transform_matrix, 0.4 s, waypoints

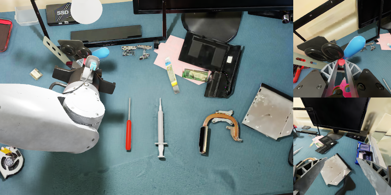R 350 -400 155, 74 32 -59, 38 -93 -2, 78. L 444 151 128, 73 11 -67, -16 -93 -33, 18. Camera 152 -7 958, 25 1 -97, 2 -100 0
right matrix: 0.549 0.378 0.745 0.350 0.208 -0.925 0.317 -0.400 0.809 -0.020 -0.587 0.155; gripper: 0.078
left matrix: 0.663 -0.164 0.731 0.444 -0.355 -0.928 0.113 0.151 0.659 -0.334 -0.673 0.128; gripper: 0.018

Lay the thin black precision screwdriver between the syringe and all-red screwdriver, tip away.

left matrix: 0.467 -0.572 0.674 0.413 -0.629 -0.751 -0.202 0.108 0.622 -0.330 -0.710 0.275; gripper: 0.000
